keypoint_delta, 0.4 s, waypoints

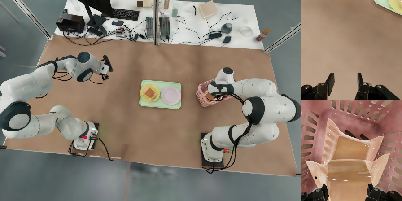R 551 1189 492, 8 99 -11, 57 -14 -81, 67. L -347 1023 601, 7 97 25, 44 19 -88, 46. Camera 1266, 1 94 35, 100 -1 0

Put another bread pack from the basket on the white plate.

R474376509524494465477505531 L500500500498499504502501496
